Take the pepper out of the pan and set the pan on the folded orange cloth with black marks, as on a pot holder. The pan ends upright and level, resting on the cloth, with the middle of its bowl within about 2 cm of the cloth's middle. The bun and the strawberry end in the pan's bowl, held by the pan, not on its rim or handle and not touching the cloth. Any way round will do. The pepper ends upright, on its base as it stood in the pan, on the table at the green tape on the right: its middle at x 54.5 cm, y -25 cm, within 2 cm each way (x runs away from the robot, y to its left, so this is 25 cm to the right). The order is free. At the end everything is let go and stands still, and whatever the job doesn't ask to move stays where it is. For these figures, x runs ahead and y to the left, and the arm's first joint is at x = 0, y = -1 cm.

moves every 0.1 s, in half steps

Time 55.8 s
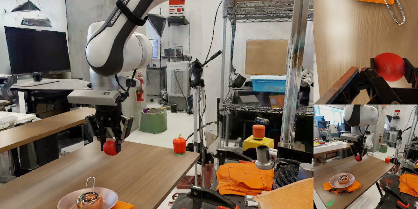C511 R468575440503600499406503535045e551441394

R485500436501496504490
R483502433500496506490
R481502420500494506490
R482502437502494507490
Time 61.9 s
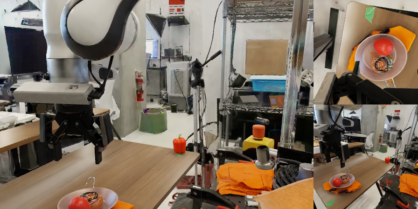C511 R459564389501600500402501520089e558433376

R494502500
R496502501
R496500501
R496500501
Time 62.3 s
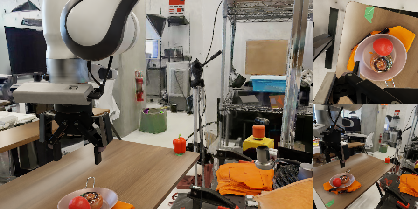C511 R459564389501600500402501520089e557433376

R496500501
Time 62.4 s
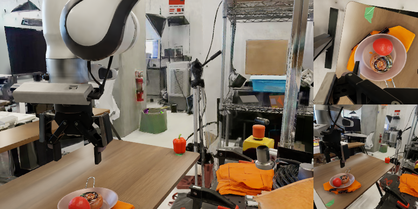C511 R459564389501600500402501520089e557433376

done
